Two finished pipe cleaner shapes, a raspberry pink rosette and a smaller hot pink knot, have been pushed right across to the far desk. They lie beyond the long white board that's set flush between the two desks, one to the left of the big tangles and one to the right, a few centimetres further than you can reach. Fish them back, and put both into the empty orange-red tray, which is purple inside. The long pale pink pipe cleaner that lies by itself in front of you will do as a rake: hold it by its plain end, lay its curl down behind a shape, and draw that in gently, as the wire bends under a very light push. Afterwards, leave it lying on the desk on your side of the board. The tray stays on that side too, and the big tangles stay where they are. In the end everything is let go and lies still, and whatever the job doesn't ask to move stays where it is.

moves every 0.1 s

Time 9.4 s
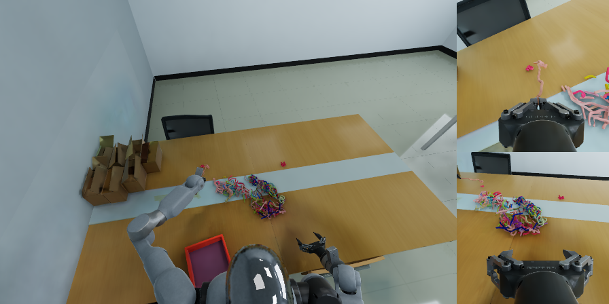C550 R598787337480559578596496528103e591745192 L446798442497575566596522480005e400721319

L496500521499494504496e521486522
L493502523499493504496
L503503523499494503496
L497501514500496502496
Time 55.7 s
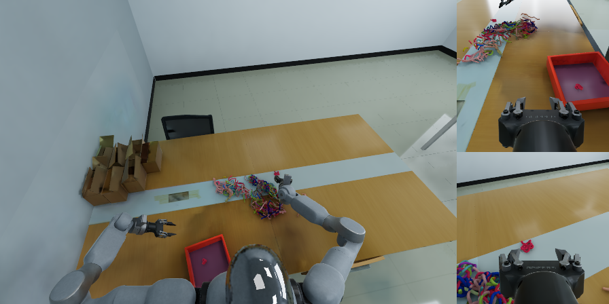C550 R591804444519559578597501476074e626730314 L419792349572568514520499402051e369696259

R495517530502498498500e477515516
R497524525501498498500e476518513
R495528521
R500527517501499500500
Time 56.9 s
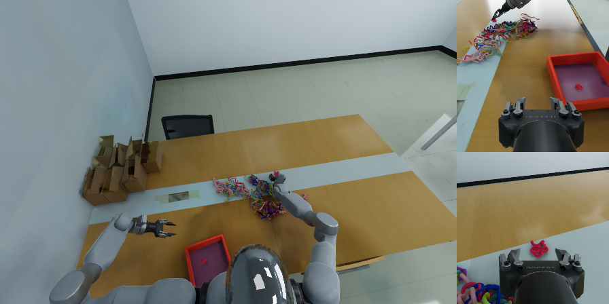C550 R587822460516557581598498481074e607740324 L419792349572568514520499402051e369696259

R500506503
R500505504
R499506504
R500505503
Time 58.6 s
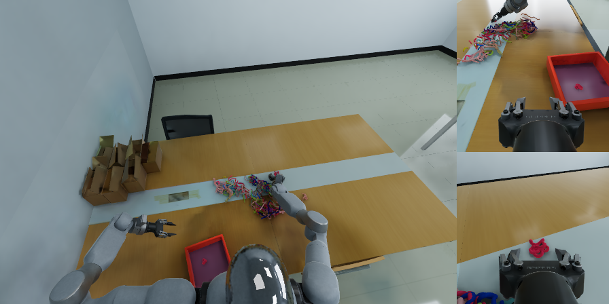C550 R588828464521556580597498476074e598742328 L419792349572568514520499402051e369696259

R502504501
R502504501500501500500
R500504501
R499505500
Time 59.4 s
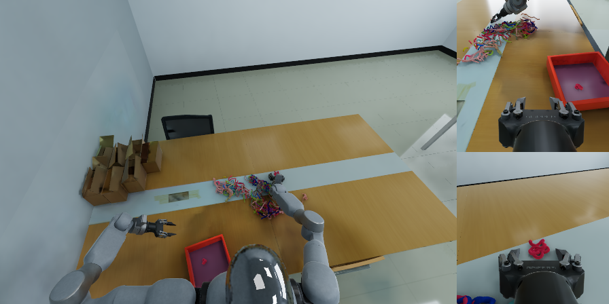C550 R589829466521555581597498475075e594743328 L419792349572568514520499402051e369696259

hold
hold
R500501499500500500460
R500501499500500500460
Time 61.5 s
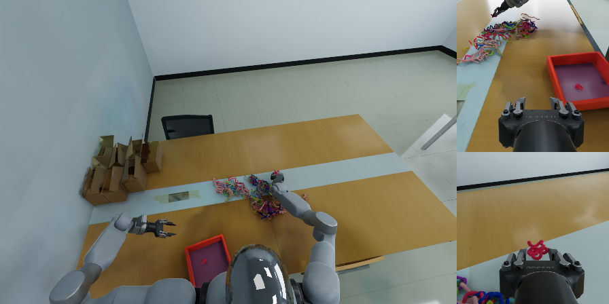C550 R588819461522555581597498475044e607739325 L419792349572568514520499402051e369696259

R500498501
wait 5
R493491491500497500490
R485482483499493500490
R480478478499491500490
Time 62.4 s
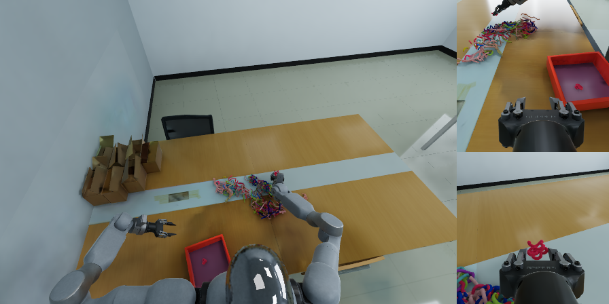C550 R585814457518555581598498480044e613737322 L419792349572568514520499402051e369696259

R478477478500491499490
R478478477500491499490
R478479477499491500490
R479478477499491499490e519495483
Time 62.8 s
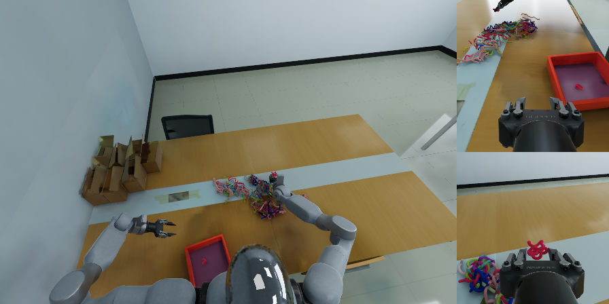C550 R578805448509556583600497492044e622733316 L419792349572568514520499402051e369696259

R479478477500492499490e518497483
R478480475500492500490
R478482475499491500490
R479482475499490499490
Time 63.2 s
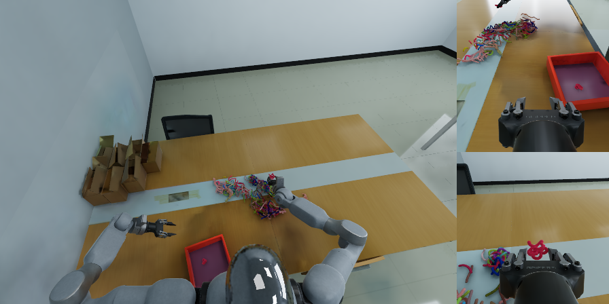C550 R570796438500556583600496503044e629730311 L419792349572568514520499402051e369696259

R478482475499490499490
R477486473499490499490
R475487472499490500490e511498484
R475490471499489500490e511500483
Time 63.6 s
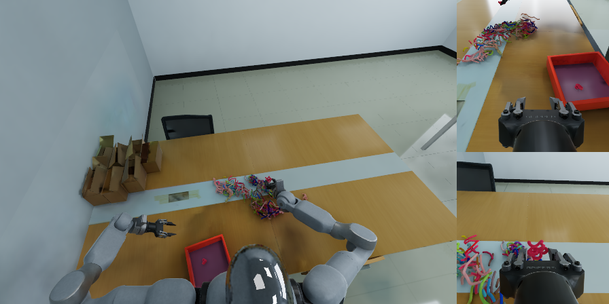C550 R562790428489557581598495517044e635727306 L419792349572568514520499402051e369696259

R476491471499489500490
R477493471499489499490
R476494471499489499490
R475496470499489499490
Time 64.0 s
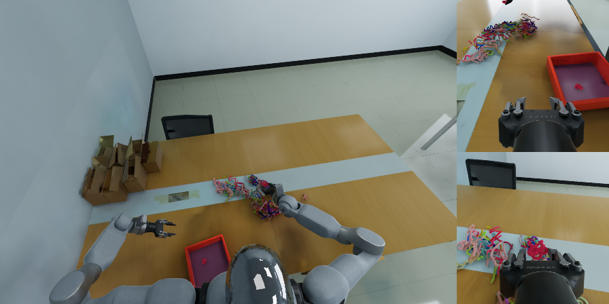C550 R553787417477558578595494532044e638725301 L419792349572568514520499402051e369696259

R476497470499489499490
R476499470499488499490
R476500470499488499490
R477502470499489499490
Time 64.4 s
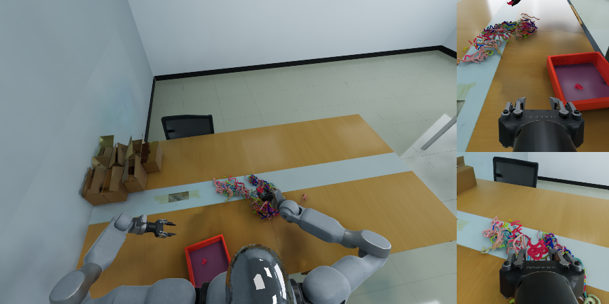C550 R544786405466559573588494546044e641722298 L419792349572568514520499402051e369696259

R476502470499489499490
R476503470499488499490
R476503470499488499490
R477503470498489499490
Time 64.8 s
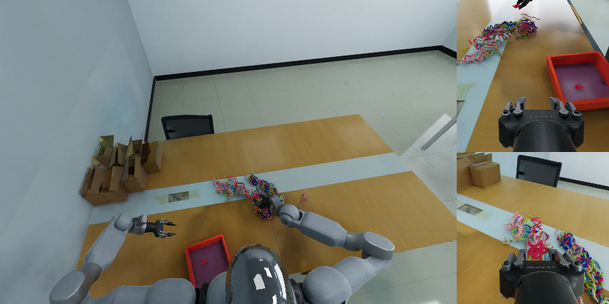C550 R536786395457560567581493558044e643721296 L419792349572568514520499402051e369696259

R477503469498489499490
R477502470499488499490
R477503470499488499490
R477503470499489499490
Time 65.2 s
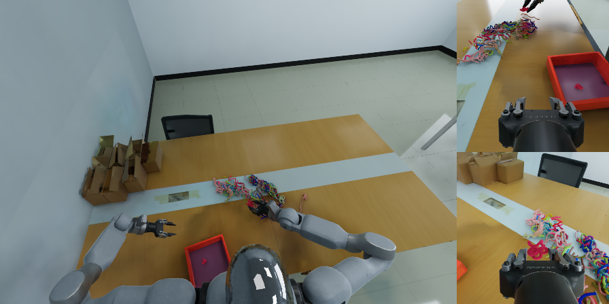C550 R526787382446561558569493572044e643720295 L419792349572568514520499402051e369696259

R477503469499489499490
R477502469499488499490
R477502470499488499490
R476502470498489499490
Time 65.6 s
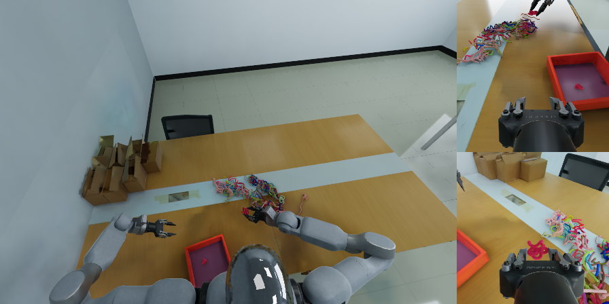C550 R518787370439563548557493582044e643719296 L419792349572568514520499402051e369696259

R475503469498489499490
R474502469499488499490
R475502469499488499490
R475501469499488499490
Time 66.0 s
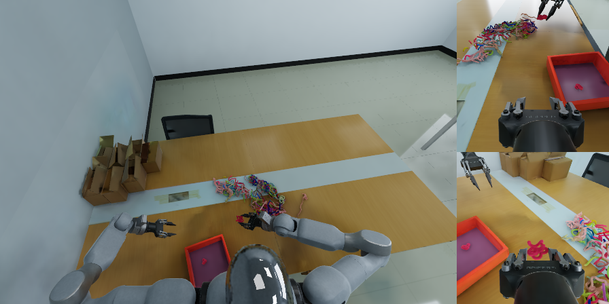C550 R509788358433564537543493590044e641720299 L419792349572568514520499402051e369696259

R476502469499488499490
R476502469499488499490
R476502469499488499490
R475502469499488499490
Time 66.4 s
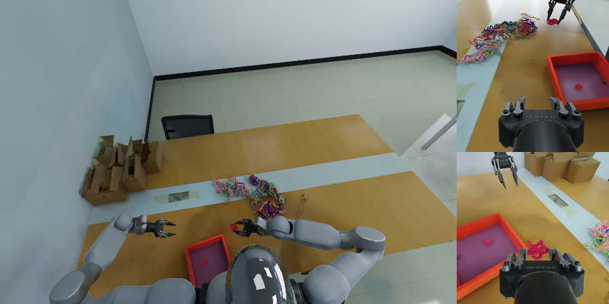C550 R500788347429566526528493596044e638721304 L419792349572568514520499402051e369696259

R475502469498488499490
R476503469498488499490e488496522
R476504470499488499490e486495523
R477507469499488499490
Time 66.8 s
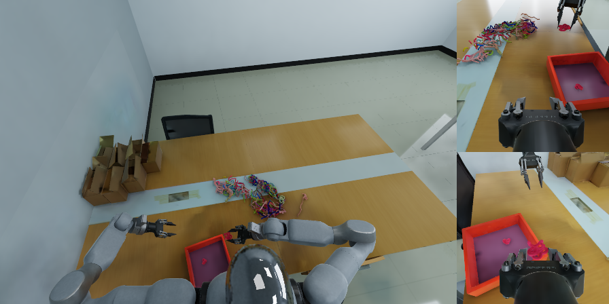C550 R491789335427567513512495599044e633721311 L419792349572568514520499402051e369696259

R477508470499488499490
R478512471499488499490
R479514472499487499490e479499525
R481519474498487499490e477497526
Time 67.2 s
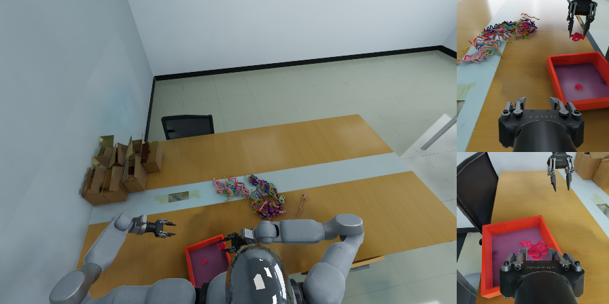C550 R483792324426567501497496600044e627722318 L419792349572568514520499402051e369696259

R482522477499488498490
R485528480499489498490
R486530480499489499490
R490535485499491498490
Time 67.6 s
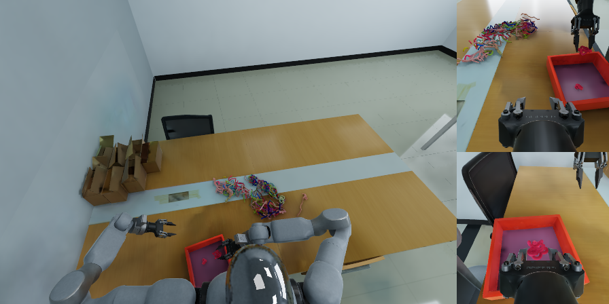C550 R476803315428568487479496598044e616724326 L419792349572568514520499402051e369696259

R492537487499492498490
R494535490499493499490
R496531492499494499490
R497525493499495498490
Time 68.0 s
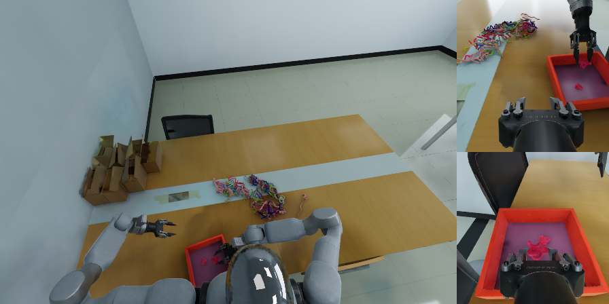C550 R474814312430569480470497595044e610728329 L419792349572568514520499402051e369696259

R499516495499497499490
R499513496499497499490
R499514496500497499490
R498513496
